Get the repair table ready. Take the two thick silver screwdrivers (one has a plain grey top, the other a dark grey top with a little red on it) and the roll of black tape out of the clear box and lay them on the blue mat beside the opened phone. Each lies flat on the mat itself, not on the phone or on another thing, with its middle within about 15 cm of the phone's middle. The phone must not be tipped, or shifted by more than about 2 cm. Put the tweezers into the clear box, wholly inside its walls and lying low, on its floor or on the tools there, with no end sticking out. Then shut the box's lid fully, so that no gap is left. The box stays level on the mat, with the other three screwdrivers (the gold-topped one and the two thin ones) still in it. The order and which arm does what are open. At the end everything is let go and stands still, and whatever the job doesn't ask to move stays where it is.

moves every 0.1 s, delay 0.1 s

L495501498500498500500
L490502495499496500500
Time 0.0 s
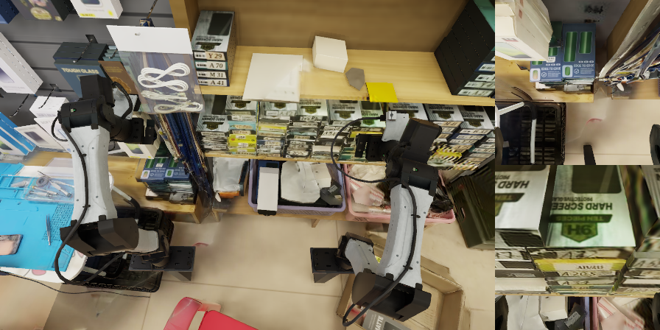C559 R593656367504556583600499496098 L419656372502588547600501495098

L477504489499492500500
L467506483498489499500
L472504484499491499500
L474503483499491499500
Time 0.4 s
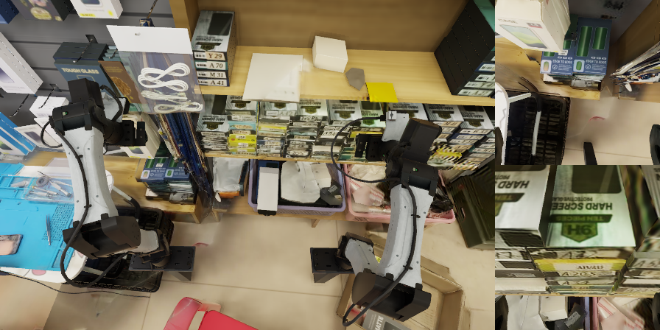C559 R593656367504556583600499496098 L410657369496589545600501507098

L474504481498491499500
L468506478498489498500
L478505482498493498500
L480506483498494498500
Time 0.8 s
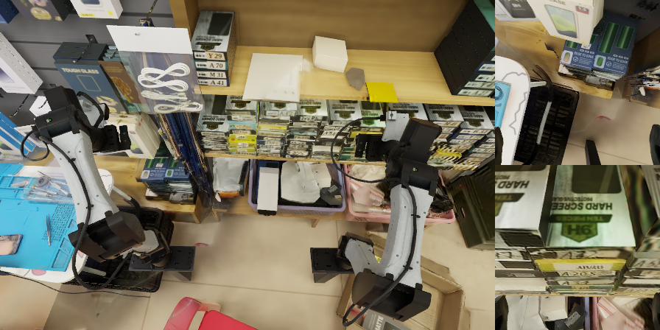C559 R593656367504556583600499496098 L399658364490589543598501521098

L477506483498493498500
L469508480497489498500
L478507485498493498500
L478509488497493497500
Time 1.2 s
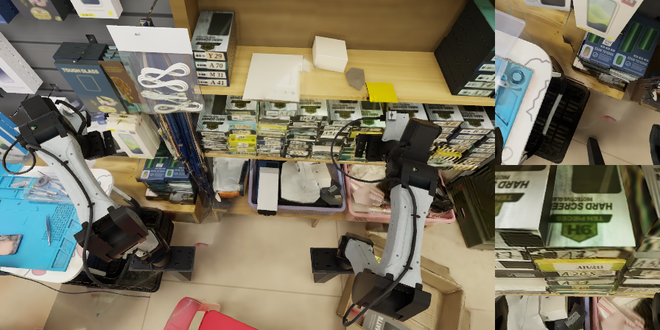C559 R593656367504556583600499496098 L389659358484590541594501533098

L473511488497492497500
L465512486497489497500
L475508491498493498500
L474506493499494499487
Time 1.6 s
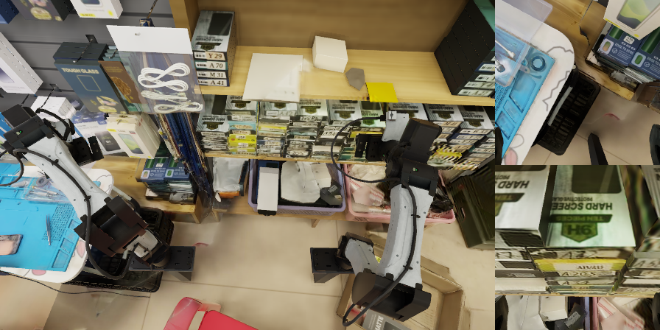C559 R593656367504556583600499496098 L379663353482592535589500545098

L469505492500493499487
L460506490500490499493
L470503494501493500500
L471502497501494500486
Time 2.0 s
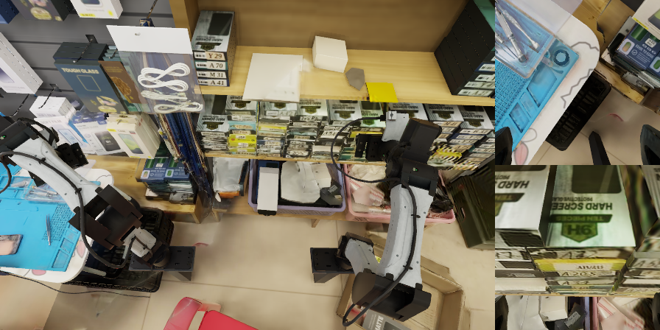C559 R593656367504556583600499496098 L368666349480593531584500555086

L468501495501494500486
L459503493500491500493
L469504496500494500500
L470504496500494500486
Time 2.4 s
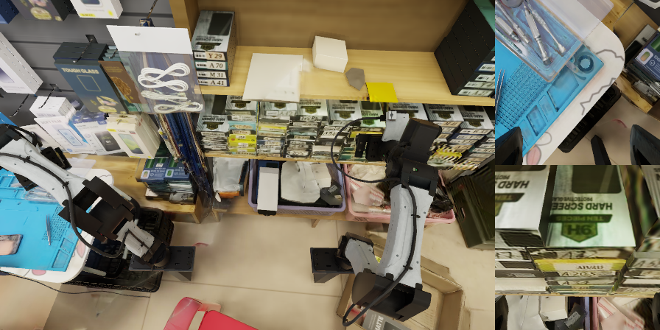C559 R593656367504556583600499496098 L358668346478593528578499562072

L466503494500492500486
L457504492500489500492
L467505494499491500500
L469506494499491499487
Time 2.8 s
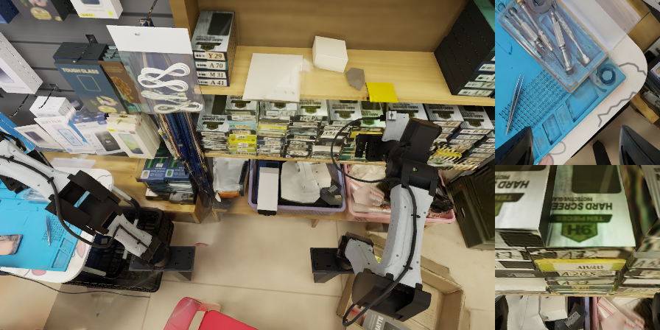C559 R593656367504556583600499496098 L347671344477594526573499568058

L469504493499490500488
L466503491499489500494
L473505492498491499500
L478505493498492499492
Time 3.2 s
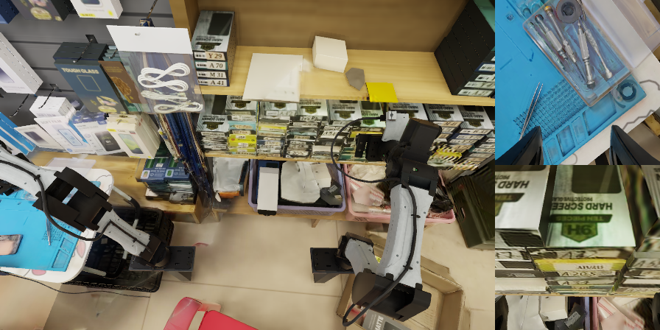C559 R593656367504556583600499496098 L337673342475594523567499575046

L482503494499493499492
L484503494499494499500
L487503494499494498500
L490504495498495498500
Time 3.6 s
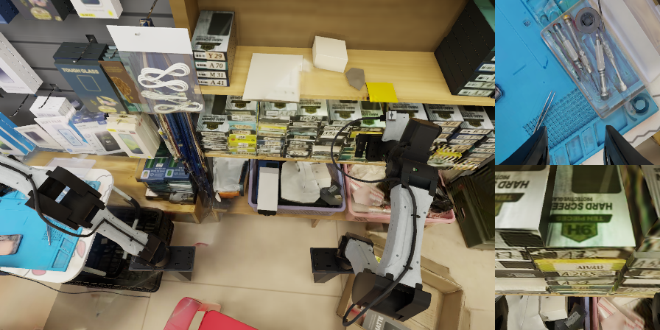C559 R593656367504556583600499496098 L331674341473594521562500578038

L492503495498496498500
L493503494498496498500
L493503494499496498500
L493504494499496497500
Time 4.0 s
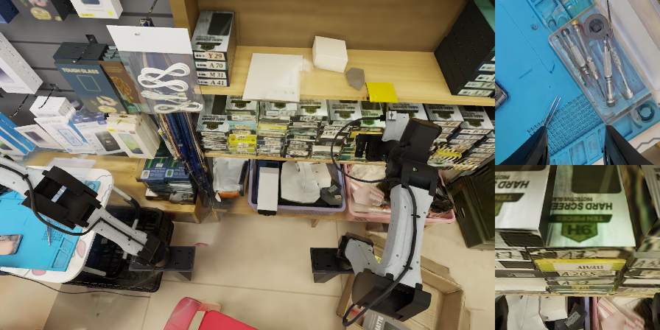C559 R593656367504556583600499496098 L328674341473594520560500580038

L496504495499496497500
L498503496499497497500
L501503496499498497500
L501502496499498498500
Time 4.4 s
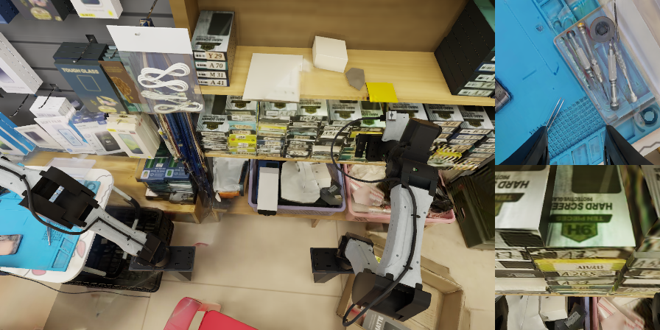C559 R593656367504556583600499496098 L326675340473594520559500581038

L501502497
L501502497
L501502497
L501502497
L501502497
L501502497
L500502498
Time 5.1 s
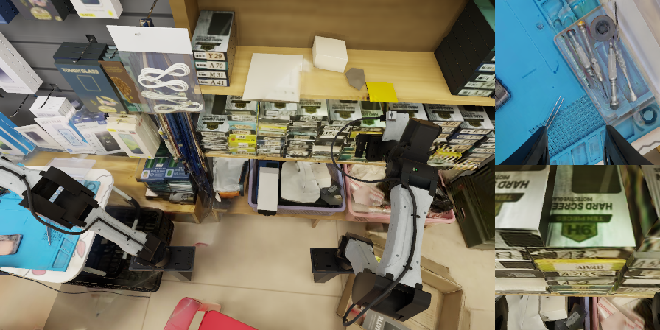C559 R593656367504556583600499496098 L326675340473594519558500582038

L500502499
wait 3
L498503502499502500500
L497505504499504500500
L493513510499510500500
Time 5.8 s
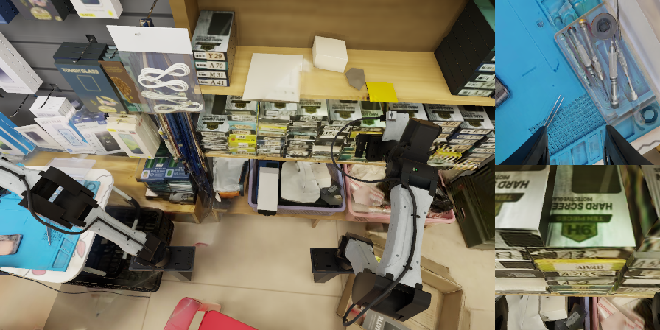C559 R593656367504556583600499496098 L326676340474595519557499582038

L490518516499515500500
L485524523500522501500
L482528529501527501500
L487518526502522502500
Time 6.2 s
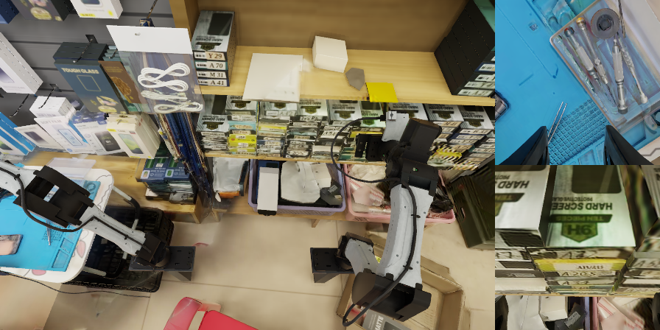C559 R593656367504556583600499496098 L323683341479596518566500575038

L488517529503524502500
L487518531503526502500
L490512526503521502500
L493520526502522500505
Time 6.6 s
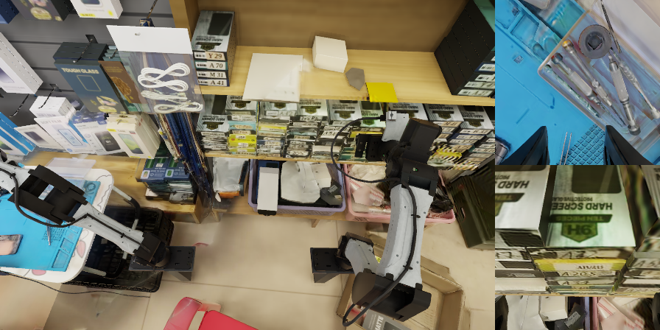C559 R593656367504556583600499496098 L317690348482596522579501561038

L496522525502523500505
L494522526503522500500
L496523524503519499500
L499516520503514500500
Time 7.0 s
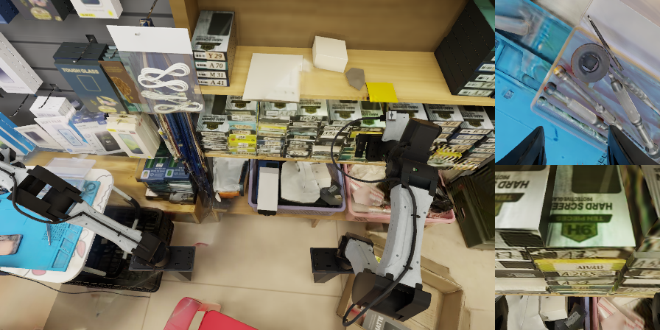C559 R593656367504556583600499496098 L314697353487596524589501546042

L502512517503510500500
L502509516503507500500
L501512516503505500500
L502515515503504499500
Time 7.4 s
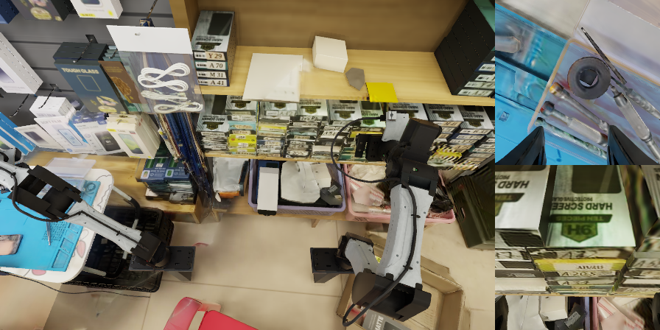C559 R593656367504556583600499496098 L312701356487596526592501540042

L502517514503504498500
L503514512503503498500
L503513512503503498500
L504513512502503498500
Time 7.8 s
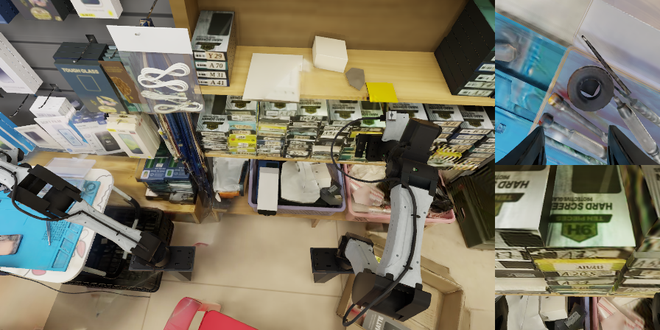C559 R593656367504556583600499496098 L312704357487596526592502539042

L504513512502503498500
L504512512502503498500
L505511510502503498500
L505509508502503498500
